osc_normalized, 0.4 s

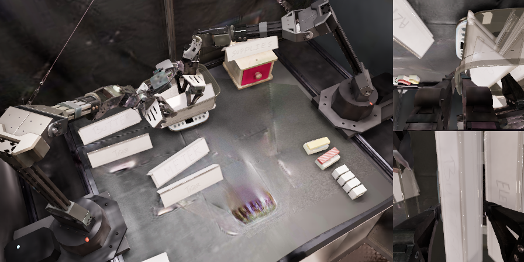R 253 38 83, -17 34 -93, 98 -6 -20, 62. L 202 106 119, -5 -71 -70, 100 -7 -1, 3. Camera -388 331 928, 50 -26 -82, -46 -89 0

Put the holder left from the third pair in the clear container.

[-0.001, -0.001, 0.001, 0.000, 0.000, 0.000, 0.34, 0.000, 0.000, 0.000, 0.000, 0.000, 0.000, 1.00]
